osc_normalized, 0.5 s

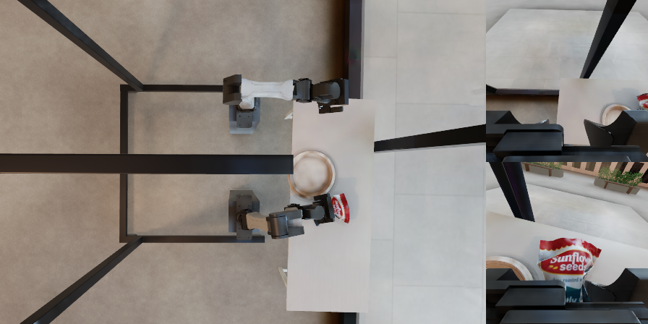R 387 -214 34, 87 7 -50, 16 -98 14, 74. L 340 246 293, 73 0 -68, 0 -100 1, 74. Camera -48 -11 1998, 2 0 -100, 100 0 2

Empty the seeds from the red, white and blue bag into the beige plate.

[-0.001, 0.002, 0.004, -0.001, 0.009, 0.002, 0.10, 0.000, 0.000, 0.000, 0.000, 0.000, 0.000, -1.00]
